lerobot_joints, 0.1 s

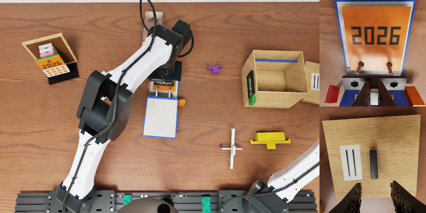R joints -43 131 110 -57 -8 -28, 379 -578 87, 25 -6 -97, -24 -97 0, 34. L joints -35 133 114 -70 -1 -28, 384 5 73, 1 1 -100, -9 -100 -1, 7. Camera 3 20 883, 34 0 -94, 0 -100 0
{"right_j1.pos": -42.8, "right_j2.pos": 130.7, "right_j3.pos": 110.5, "right_j4.pos": -57.1, "right_j5.pos": -8.4, "right_j6.pos": -28.4, "right_grip.pos": 36, "left_j1.pos": -34.7, "left_j2.pos": 133.3, "left_j3.pos": 114.3, "left_j4.pos": -69.8, "left_j5.pos": -0.9, "left_j6.pos": -28.2, "left_grip.pos": 8}

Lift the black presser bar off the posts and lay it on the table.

{"right_j1.pos": -42.8, "right_j2.pos": 130.7, "right_j3.pos": 110.5, "right_j4.pos": -57.1, "right_j5.pos": -8.4, "right_j6.pos": -28.4, "right_grip.pos": 36, "left_j1.pos": -34.4, "left_j2.pos": 132.7, "left_j3.pos": 121.5, "left_j4.pos": -77.5, "left_j5.pos": -0.8, "left_j6.pos": -28.3, "left_grip.pos": 0}
